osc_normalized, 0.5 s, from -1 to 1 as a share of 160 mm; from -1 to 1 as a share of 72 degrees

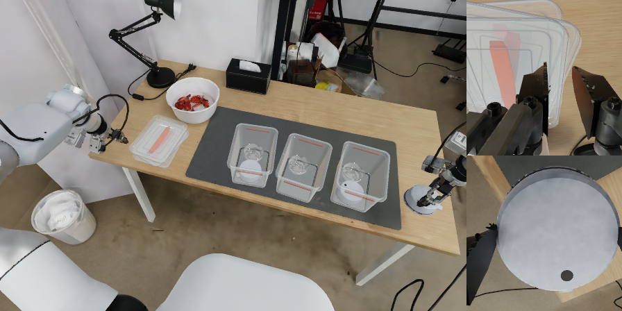R 559 -446 166, 4 8 -100, 87 -49 0, 81. L 546 567 126, 38 -4 -92, 12 99 0, 20. Camera 37 7 924, 56 16 -81, 26 -97 -1

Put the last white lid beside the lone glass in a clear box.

[0.078, 0.780, 0.143, -0.003, -0.002, 0.347, 0.22, 0.007, -0.005, 0.005, -0.001, 0.000, 0.001, 0.62]
